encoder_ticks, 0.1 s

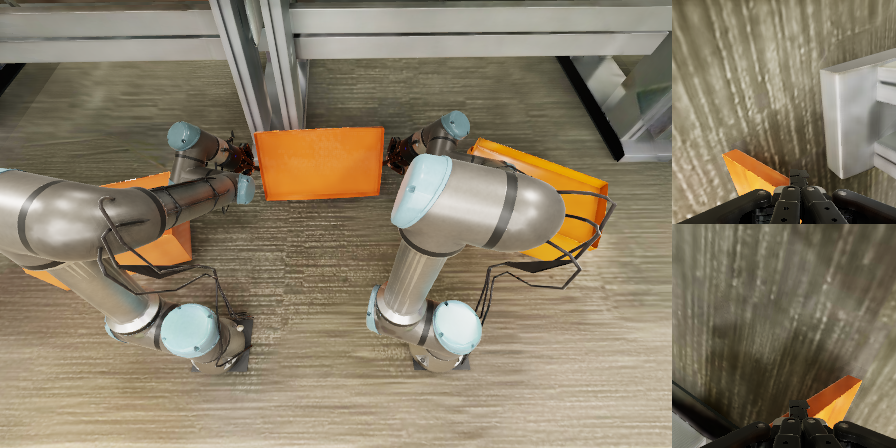R joints 72 -82 122 -140 -57 -125, 562 -203 141, 31 47 -83, -86 -23 -45, 0. L joints 77 -83 126 -161 -106 87, 545 238 142, 37 -38 -85, 88 -17 45, 0. Camera -185 -36 998, 51 1 -86, -1 -100 -1
2865,1114,3431,457,1396,622,0,2919,1109,3484,213,837,3042,0

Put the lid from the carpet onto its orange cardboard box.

2851,1123,3483,306,1431,628,0,2908,1143,3506,73,854,3060,0
